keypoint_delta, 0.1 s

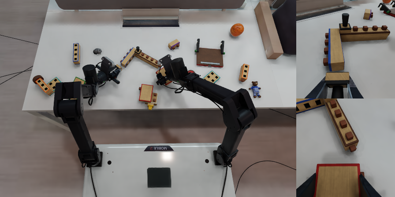R 88 846 483, -41 71 58, 82 0 57, 63. L -164 864 518, 62 35 70, 76 -5 -65, 31. Camera 907, 1 93 36, 100 -1 0

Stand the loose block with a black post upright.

R502503498538506519471506471 L513488498463520524507521480
